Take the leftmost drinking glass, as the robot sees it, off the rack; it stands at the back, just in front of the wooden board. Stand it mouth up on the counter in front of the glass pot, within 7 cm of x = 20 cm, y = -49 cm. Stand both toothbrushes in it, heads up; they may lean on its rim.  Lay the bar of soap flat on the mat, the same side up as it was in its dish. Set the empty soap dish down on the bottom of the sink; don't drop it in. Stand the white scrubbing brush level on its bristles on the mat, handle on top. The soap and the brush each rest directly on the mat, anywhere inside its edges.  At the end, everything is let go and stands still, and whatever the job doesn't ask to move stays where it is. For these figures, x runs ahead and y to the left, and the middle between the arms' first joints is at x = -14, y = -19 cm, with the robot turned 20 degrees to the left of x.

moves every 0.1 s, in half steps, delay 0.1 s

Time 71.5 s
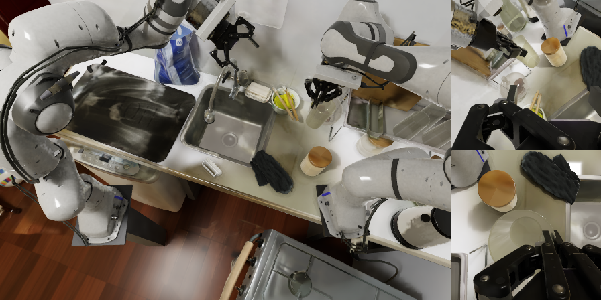C566 R585700382489594468405500532007e626600295 L524660402574556462433554450089e405603332

R524630504503502489493 L421500548578582459500
R517630506503500494493 L420508544578582459500
R511626506 L412516537578580456500
R509622506 L405520530578578453500
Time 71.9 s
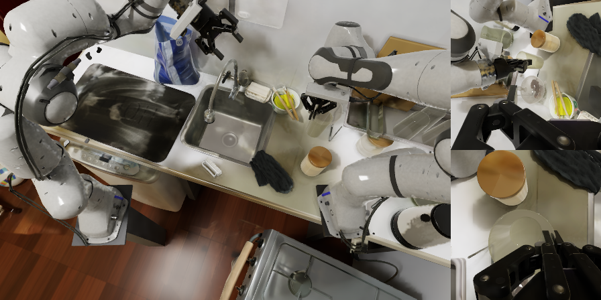C566 R588718382495595468406506534007e623598302 L511659409570557457439579505089e404603336

R506608506 L397524522578576450500
R503596506 L391530513578574447500
R500580506 L383536499578572445500
R500570506 L374540485576570440500
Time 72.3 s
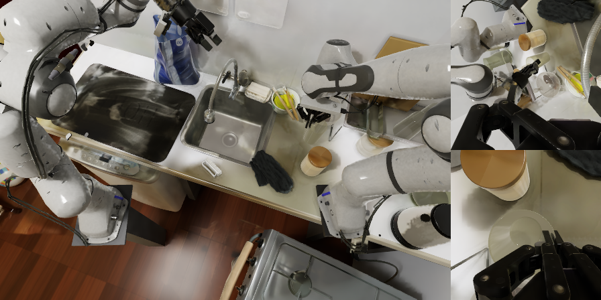C566 R589734382497595468406508534007e619597313 L497663416568559456470577557089e401603338

R497554506 L368538474575568439500
R496542504 L364536466575566436500
R496526504 L367536464572564436500
R494514503 L373534464571562438500
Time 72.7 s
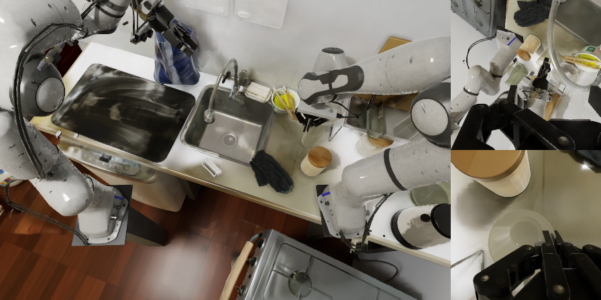C566 R589742382498595468406509533007e617597320 L478670417571556457515548586089e395602337

R494506503503498506493 L397528465556552449500
R494502503503500506493 L421520466544542459500
L453508470525528474500
L476500473511518486500
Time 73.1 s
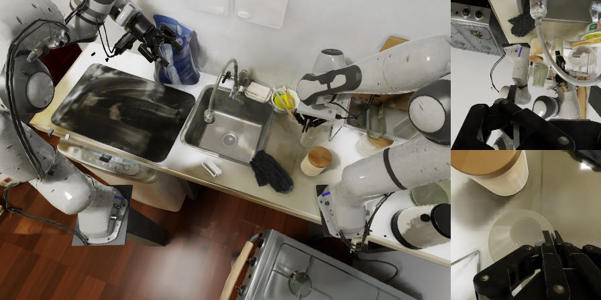C566 R588743382496595468406507533007e617597322 L463675416574551456544513589089e390601335

L490494476503510494500
L494492477497506497500
L493492479496506499500
L493494479496504499500
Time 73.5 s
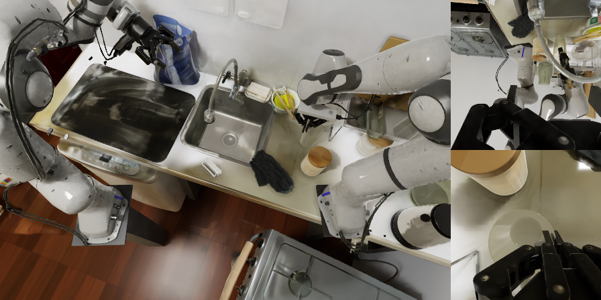C566 R589744382495595469406506533007e617597322 L462675415574550455548507587089e390601335

L494496483
L494496489
L496498493
hold
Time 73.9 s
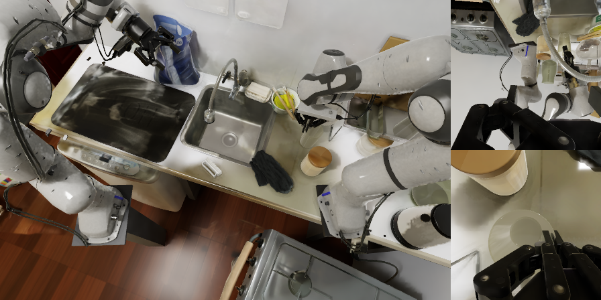C566 R589744382495595469406506533007e617597322 L461675413573549453550508586089e389601335

hold
hold
hold
hold
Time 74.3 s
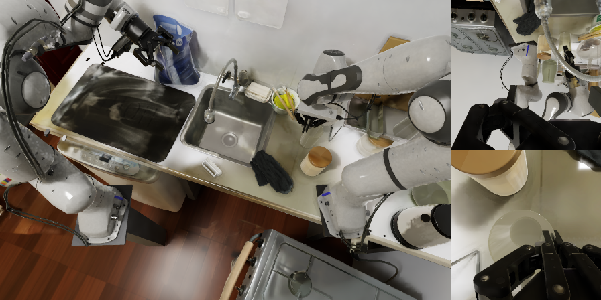C566 R589743382495595469406506533007e617597321 L461674412573549453550508586089e389600334

hold
hold
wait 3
R500500500500500500520
R500500500500500500520
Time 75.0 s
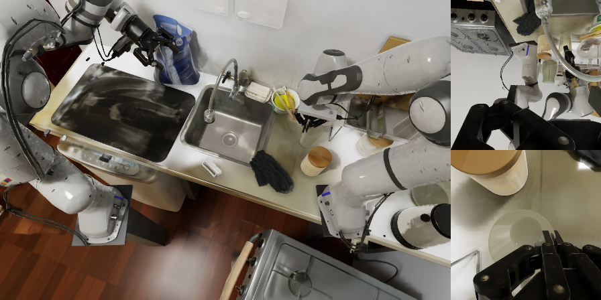C566 R589743382495595469406506533008e617597321 L461674412573549453550508586089e389600334

R500500500500500500519
R500500500499500499510
hold
hold
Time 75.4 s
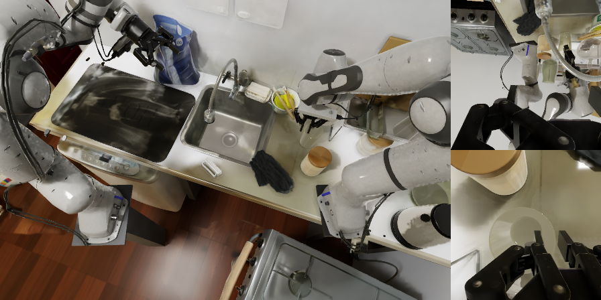C566 R589743382495595469406506533027e617597321 L461674412573549453550508586089e389600334

hold
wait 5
R500480500
R501456501
R500418508503496500500
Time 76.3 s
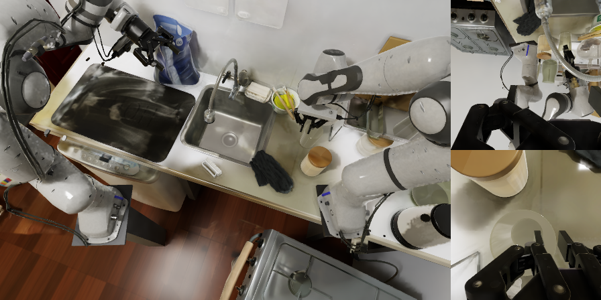C566 R589743382496595468406507533027e617597320 L461674412573549453550508586089e389600334

R500384517506494500500
R495396559520476491500
R492422599532460484500
R485460632542446480500
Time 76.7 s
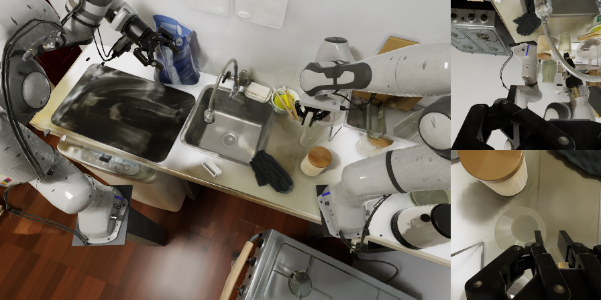C566 R588730386499596471404507528027e619597313 L461675412573549453550508586089e389600334

R476492649544438476500
R471512657545436477500
R467522658542436477500
R469524636534448483500
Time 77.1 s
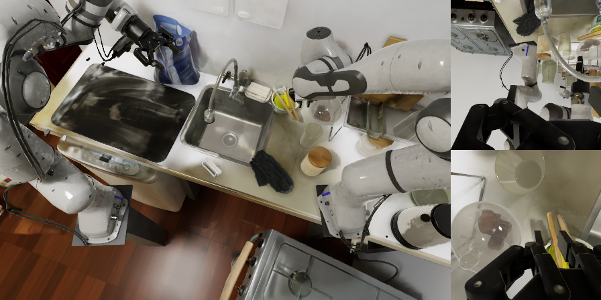C566 R585726405516599497401516501027e617597315 L461675412573549453550508586089e389600334

R475522613524458487500
R482516575514474494500
R487508550508484497500
R490504530506492500500
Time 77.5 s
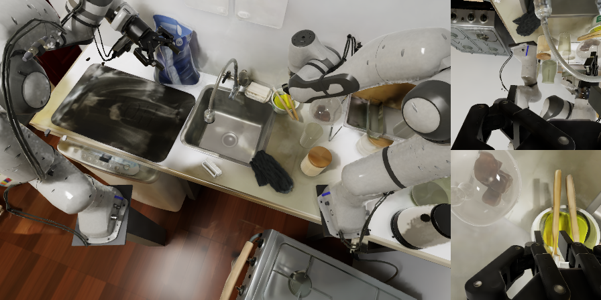C566 R583728419522597512404524484027e614598324 L461675412573549453550508586089e389600334

R493500521504494501500
R494500517504496501500
R496502516
R496502513
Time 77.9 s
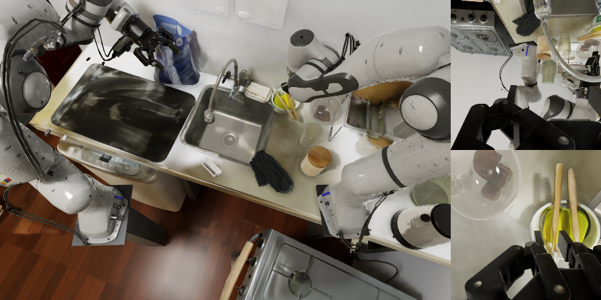C566 R582728421522596514405525483027e613598326 L461675413573549453550508586089e389601334

R497504508
R497504506
hold
hold
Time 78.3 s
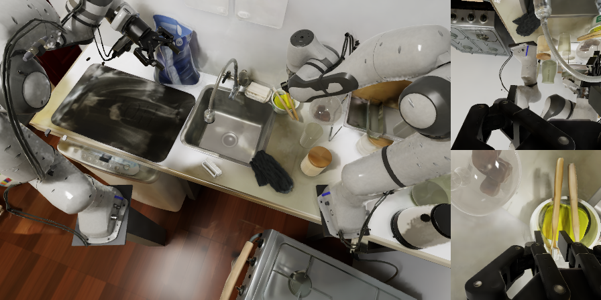C566 R582729422522596515405524482027e613598326 L461675413573549453550508586089e389601334

hold
hold
hold
R500516506
R497532514500498500500
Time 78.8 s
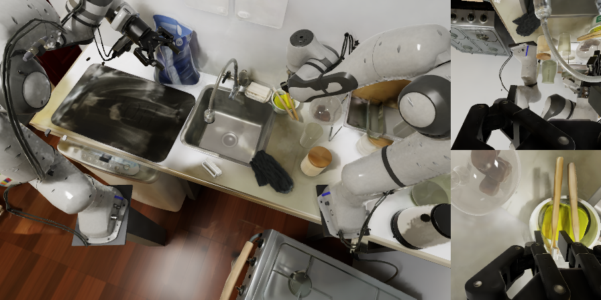C566 R582729422522596515405524482027e613599327 L461675413573549453550508586089e389601334

R493560524
R490576533499496501500
R490572530
R492570525
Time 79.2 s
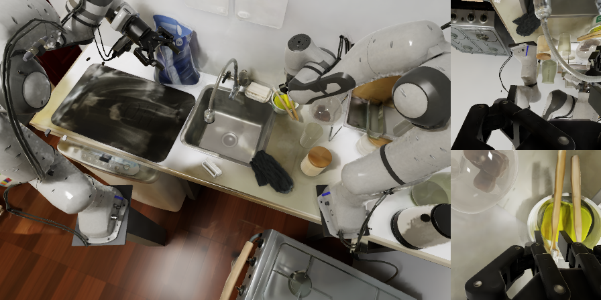C566 R581735425522596516405525480027e612600333 L461675413573549453550508586089e389601334

R494560520
R496552516
R500534511
R503528508
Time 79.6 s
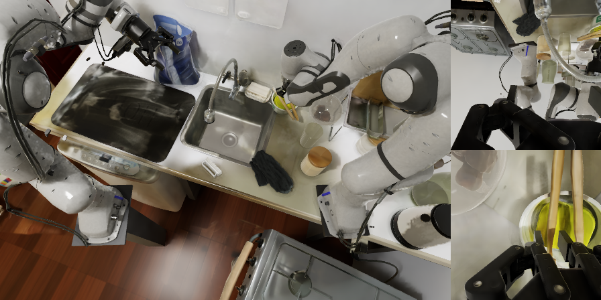C566 R580744427521597515405524479027e611603343 L461675413573549453550508586089e389601334

R504524507
R504522504
R504524504
R506520503
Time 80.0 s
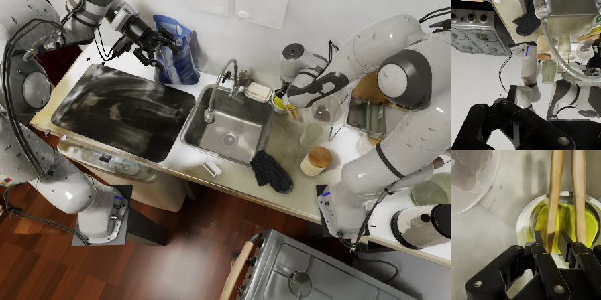C566 R579748427521597515405524479027e610604346 L461675413573549453550508586089e389601334

R504520504
R503520503
R503518503
R503512503
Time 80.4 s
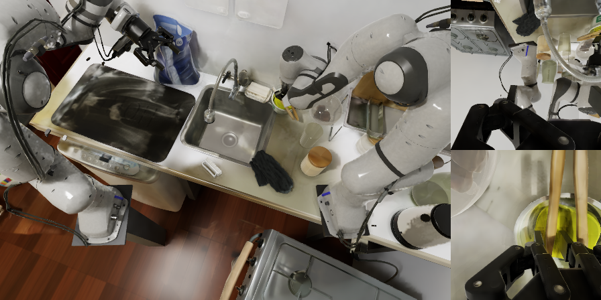C566 R580751427521597515405524480027e610605348 L461675413573549453550508586089e389601334

R503508503
R503502503
hold
hold
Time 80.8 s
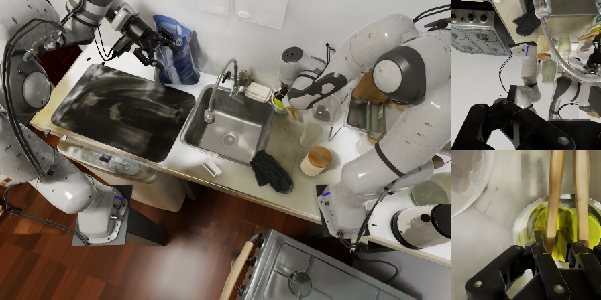C566 R580752428521597515405523480027e610606350 L461675412573549453550508586089e389601334

R504500501
R503500500500500497473
R501500499500500497473
R499500499501500499477
R500500497500500500486
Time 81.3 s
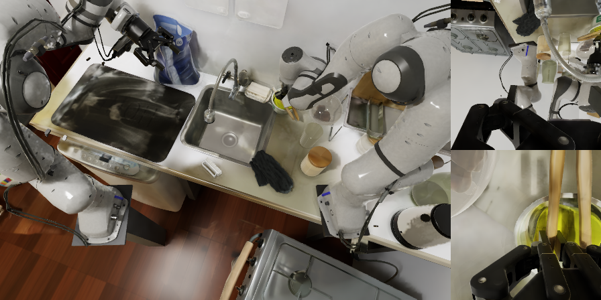C566 R580752428521597515405524480014e609606349 L461675412573549453550508586089e389601334

R501500499500500500487
R501500499500500500487
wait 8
R506480494
R510460490
R515424482500502500490
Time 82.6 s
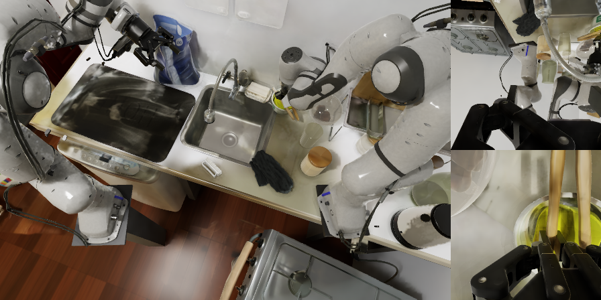C566 R580752428521596516405524480014e609606348 L461675412573549453550508586089e389601334

R520388472501504499490
R513360450510520496490
R503346432520534494490
R491350407530554493490
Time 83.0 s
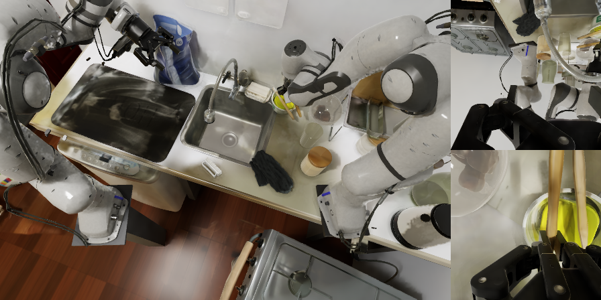C566 R581740427523596517404525486014e611602339 L461675412573549453550508586089e389601334

R483360384537568491490
R488384373542580489490
R498402371545586489490
R515424377548590489490
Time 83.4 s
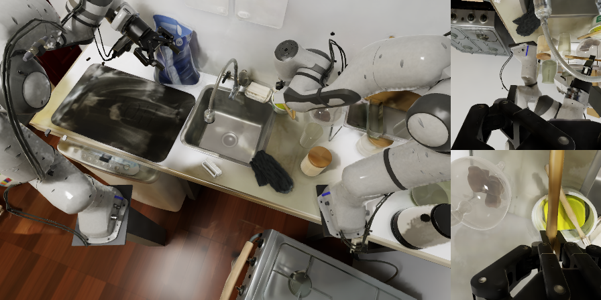C566 R577721414534590526407529523014e613598317 L461675412573549453550508586089e389601334

R525438381549592490490
R531450387549592490490
R532456388548592491490
R529460391547590490490
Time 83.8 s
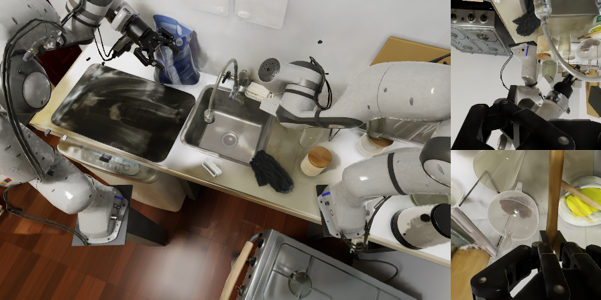C566 R579712399552581528429521568014e614598303 L461675412573549453550508586089e389601334

R528462395545588491490
R521468414535572493490
R514472435527558496490
R507480459514536497490
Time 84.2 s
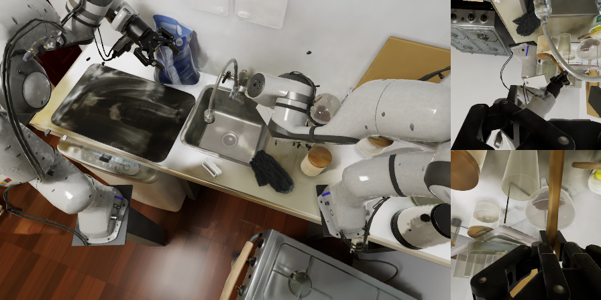C566 R582707385565572523463504593014e613599297 L461675412573549453550508586089e389601334

R504488476504522499490
R500492483497512500490
R499494484496508501490
R497494486494508500490
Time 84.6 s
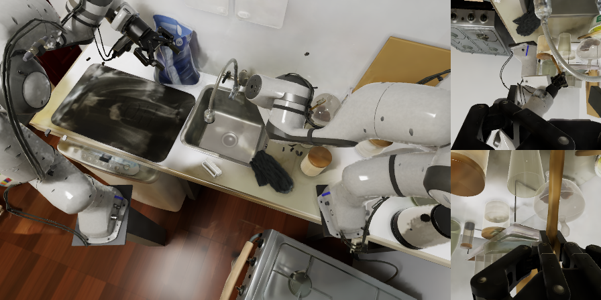C566 R583706383568570521472498596014e612600295 L461675412573549453550508586089e389601334

R497494486494506500490
R496494490494504500490
R497496494
R499498496
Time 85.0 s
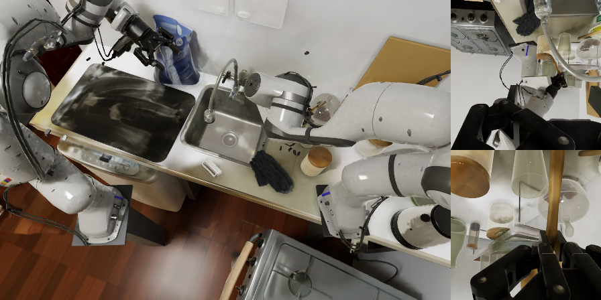C566 R583706381568571518475499597014e611600295 L461675412573549453550508586089e389601334

hold
hold
hold
hold
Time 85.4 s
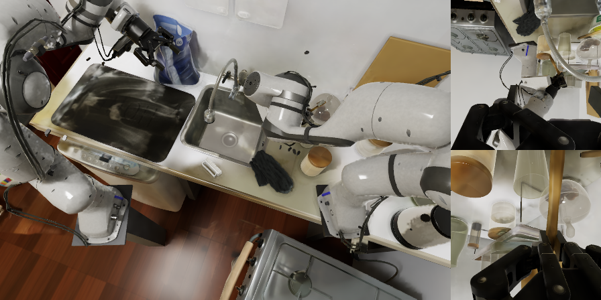C566 R583706381568571517475501597014e611600295 L461675412573549453550508586089e389601334

hold
hold
R520500508503498492490
R538498515504498482490
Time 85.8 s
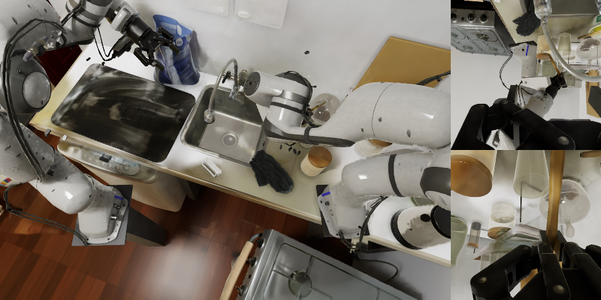C566 R583705381569571517475501597014e611600295 L461675412573549453550508586089e389601334

R569496529506496463490
R595498544507492450490
R608504551507490442490
R612510555508490441490
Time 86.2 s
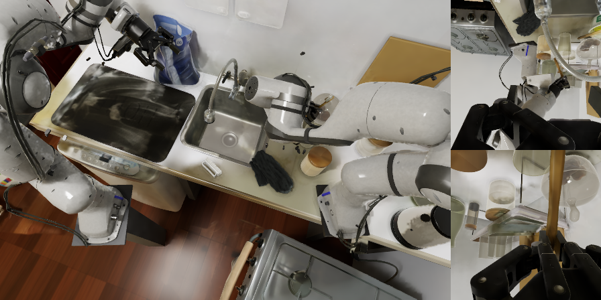C566 R593702384579558519474504596014e609600297 L461675412573549453550508586089e389601334

R605520551510490442490
R593530548508490443490
R554552531507492462490
R517572517506492477490
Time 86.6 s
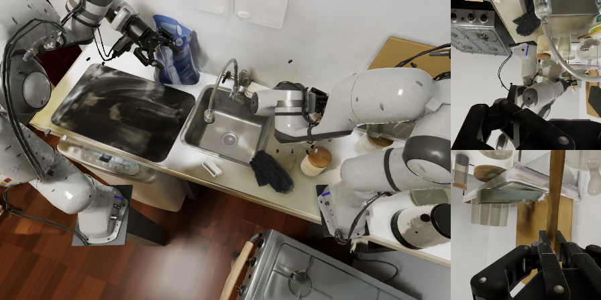C566 R610702390592531523473509596014e605599310 L461675412573549453550508586089e389601334

R487586504503494492490
R473586499503494497490
R465590499503494500490
R462592499504494501490
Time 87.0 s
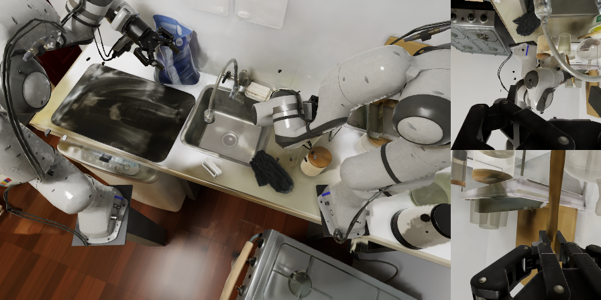C566 R612711389594525524473511596014e604600328 L461675412573549453550508586089e389601334

R459596496504494501490
R459600493503494500490
R462594493
R467588496e435552574
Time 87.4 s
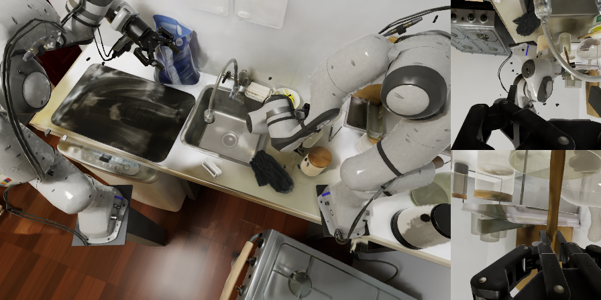C566 R608722387594525524472511595014e603605343 L461675412573549453550508586089e389601334

R473572499504496499490
R475558503506494500490
R479542501507494501490
R484530501506496503490
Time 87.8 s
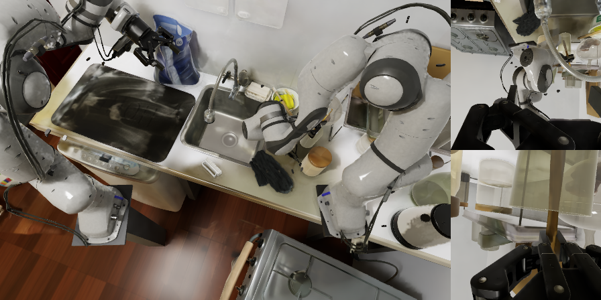C566 R605730386594524524472513595014e596610350 L461675412573549453550508586089e389601334

R492524500506498503490
R493522499504498504490
R496522499
R496520499
